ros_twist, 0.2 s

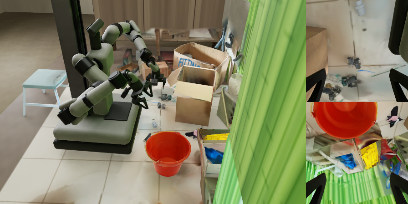R 313 -257 457, 53 6 -85, 14 98 15, 89. L 311 173 279, 4 -2 -100, -100 1 -4, 89. Camera 448 -1290 1165, -9 82 -56, 99 11 0

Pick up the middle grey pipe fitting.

right_twist: {linear: {x: 0.081, y: -0.023, z: -0.033}, angular: {x: 0.35, y: 0.13, z: -0.32}}
right_gripper: {position: 0.089}
left_twist: {linear: {x: 0.000, y: 0.000, z: 0.000}, angular: {x: 0.00, y: 0.00, z: 0.00}}
left_gripper: {position: 0.089}
